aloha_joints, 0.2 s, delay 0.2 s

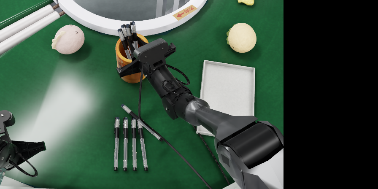R joints 28 126 -74 1 -40 1, 523 -1 138, 86 49 -12, -49 87 0, 22. L joints -14 75 -36 13 46 -38, 227 286 76, 23 12 -97, -30 95 5, 9. Camera 7 -9 850, 45 -1 -89, 0 -100 2
[-0.246, 1.309, -0.628, 0.230, 0.801, -0.658, 0.11, 0.493, 2.198, -1.298, 0.009, -0.694, 0.012, 0.26]

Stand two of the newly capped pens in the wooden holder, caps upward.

[-0.246, 1.309, -0.628, 0.230, 0.801, -0.658, 0.11, 0.493, 2.214, -1.300, 0.008, -0.682, 0.016, 0.21]
